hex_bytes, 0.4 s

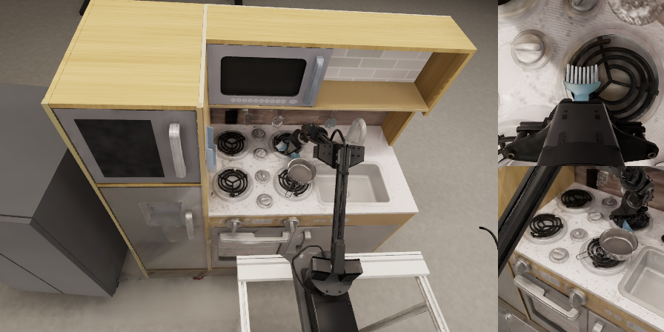R 210 838 683, -28 93 23, 67 1 75, 18. Camera 940, 6 81 58, 100 -8 0

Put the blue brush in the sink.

80E8256327BA8168A1FFF
